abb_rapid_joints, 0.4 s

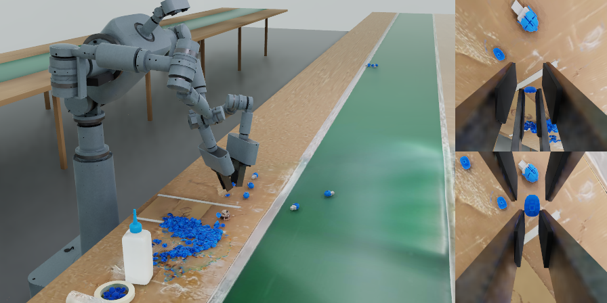R joints 42 94 -31 -89 66 44 52, 391 -7 77, 21 31 -93, 81 -58 -1, 15. L joints -157 -105 140 -88 -18 110 -113, 415 28 83, -11 -15 -98, 81 -58 0, 30. Camera 987 -1685 865, -31 89 -34, 94 33 0
T_ROB_R: MoveAbsJ [41.6,93.5,-30.6,-88.8,65.7,44.1,52.4], vmax, fine, tool0;
T_ROB_R: g_MoveTo 15.5;
T_ROB_L: MoveAbsJ [-157.5,-105.5,140.1,-88.2,-18.4,110.0,-113.2], vmax, fine, tool0;
T_ROB_L: g_MoveTo 29.6;

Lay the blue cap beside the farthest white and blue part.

T_ROB_R: g_MoveTo 11.4;
T_ROB_L: MoveAbsJ [-157.2,-105.6,140.4,-88.7,-18.0,110.1,-114.0], vmax, fine, tool0;
T_ROB_L: g_MoveTo 30.4;
